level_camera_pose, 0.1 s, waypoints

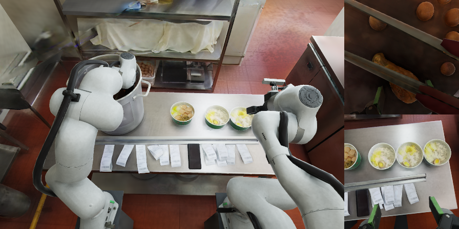R 410 734 524, 2 89 46, 100 -3 1, 87. L -259 989 806, -14 99 1, -13 -3 99, 76. Camera 1129, 1 82 57, 100 -2 0
R602684381502589546600497501087 L435747451486599501487497599076

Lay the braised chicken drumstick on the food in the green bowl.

L435749452486599501487497599076
